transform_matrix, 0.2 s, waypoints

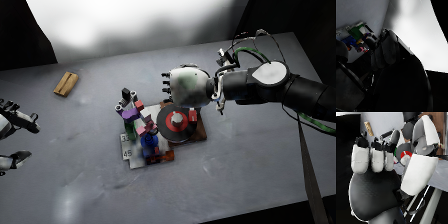R 530 -92 127, 16 -2 -99, -19 -98 -1, 33, tips 43 103 69, 46 44 74, 27 74 4, 40 74 -9, 51 73 -27. L 417 297 179, -13 -71 -69, 87 -42 26, 39, tips 34 -105 71, 35 -40 72, 12 -75 5, 24 -77 -10, 38 -77 -26. Camera 224 18 640, 42 -7 -90, -16 -99 0
right matrix: 0.969 -0.187 0.164 0.530 -0.186 -0.982 -0.024 -0.092 0.166 -0.008 -0.986 0.127; gripper: 0.033; thumb: 0.043 0.103 0.069; index: 0.046 0.044 0.074; middle: 0.027 0.074 0.004; ring: 0.040 0.074 -0.009; little: 0.051 0.073 -0.027
left matrix: 0.470 0.872 -0.135 0.417 0.571 -0.417 -0.707 0.297 -0.673 0.256 -0.694 0.179; gripper: 0.039; thumb: 0.034 -0.105 0.071; index: 0.035 -0.040 0.072; middle: 0.012 -0.075 0.005; ring: 0.024 -0.077 -0.010; little: 0.038 -0.077 -0.026

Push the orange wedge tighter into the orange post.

right matrix: 0.965 -0.109 0.238 0.508 -0.114 -0.993 0.006 -0.091 0.236 -0.033 -0.971 0.145; gripper: 0.031; thumb: 0.043 0.102 0.069; index: 0.046 0.045 0.074
left matrix: 0.356 0.931 -0.084 0.412 0.560 -0.284 -0.778 0.267 -0.748 0.230 -0.623 0.162; gripper: 0.025; thumb: 0.035 -0.101 0.070; index: 0.035 -0.043 0.071
